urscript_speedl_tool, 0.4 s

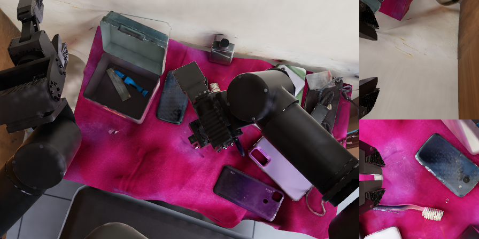R 65 1015 118, 0 100 0, 90 0 45, 9. L -244 799 310, -8 67 74, -27 -73 63, 62. Camera 1060, 0 99 15, 100 0 0

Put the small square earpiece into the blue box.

speedl(in_tool([0.000, 0.001, -0.003, 0.00, 0.00, 0.00]), a=5) # right
rq_move(255) # right
speedl(in_tool([0.000, 0.000, 0.000, 0.00, 0.00, 0.00]), a=5) # left
rq_move(64) # left
